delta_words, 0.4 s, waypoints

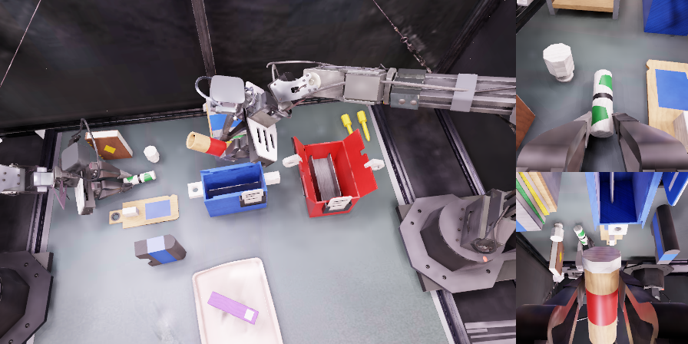R -66 534 309, -71 70 -10, 14 -1 -99, 29. L -312 711 324, 77 58 26, 32 -1 -95, 18. Camera 732, 0 90 44, 100 0 0

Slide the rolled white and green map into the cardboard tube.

R right 0 ccw 1 close 10 L right 21 up 111 near 7 tipnear 1 cw 2 tipleft 7 close 15
